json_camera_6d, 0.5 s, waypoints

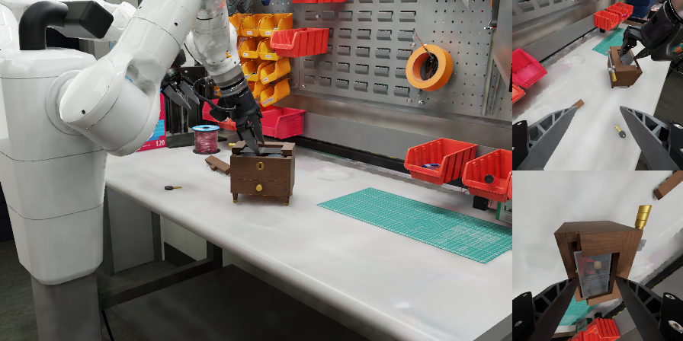R 15 -66 1385, 38 83 42, 17 -51 85, 57. L -181 -182 1527, 65 76 4, -25 27 -93, 67. Camera 471, 0 -96 -28
{"right": {"position": [0.015, -0.066, 1.385], "rotation": [-0.910, 0.250, 0.330, 0.167, -0.506, 0.846], "gripper": 0.057}, "left": {"position": [-0.181, -0.182, 1.527], "rotation": [0.716, -0.593, -0.369, -0.253, 0.271, -0.929], "gripper": 0.067}}

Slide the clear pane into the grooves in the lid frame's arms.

{"right": {"position": [0.016, -0.070, 1.394], "rotation": [-0.910, 0.248, 0.331, 0.170, -0.505, 0.846], "gripper": 0.057}, "left": {"position": [-0.182, -0.182, 1.527], "rotation": [0.716, -0.593, -0.369, -0.254, 0.270, -0.929], "gripper": 0.067}}
